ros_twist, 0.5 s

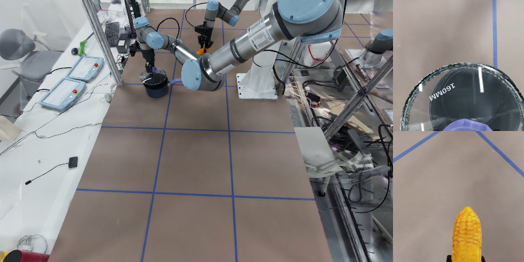R 378 -268 119, 18 20 -96, 75 -67 0, 32. L 699 75 184, 0 1 -100, -1 -100 -1, 63. Camera 371 1123 1015, 3 -58 -81, -100 -4 -1

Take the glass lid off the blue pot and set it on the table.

right_twist: {linear: {x: 0.063, y: 0.063, z: 0.143}, angular: {x: 0.00, y: 0.00, z: 0.00}}
right_gripper: {position: 0.000}
left_twist: {linear: {x: 0.000, y: 0.060, z: 0.093}, angular: {x: 0.00, y: 0.00, z: 0.00}}
left_gripper: {position: 0.023}
